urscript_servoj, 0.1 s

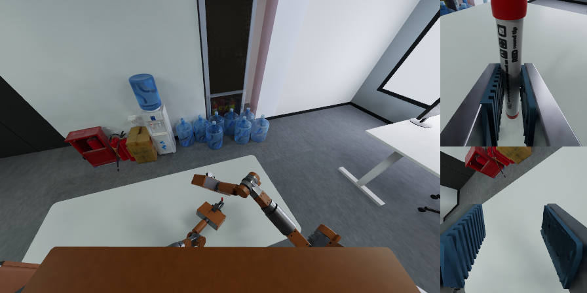R joints 125 -93 -132 -90 27 63 55, 437 110 402, 48 65 -59, 10 -71 -70, 40. L joints -91 -104 131 -37 -24 -24 28, 464 -4 82, 75 -54 -37, -58 -81 1, 11. Torso joints 457. Base. Camera 59 0 1025, 71 0 -70, 0 -100 0
servoj([2.1752, -1.6303, -2.3038, -1.5668, 0.4715, 1.1024, 0.9560]) # right
rq_move(140) # right
servoj([-1.5817, -1.8182, 2.2862, -0.6476, -0.4164, -0.4201, 0.4950]) # left
rq_move(222) # left
set_torso([0.457])
set_base([0.000, 0.000, 0.0000])

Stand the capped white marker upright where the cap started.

rq_move(139) # right
servoj([-1.5869, -1.8294, 2.2825, -0.6291, -0.4098, -0.4333, 0.5037]) # left
rq_move(255) # left
set_base([0.000, 0.000, -0.0004])
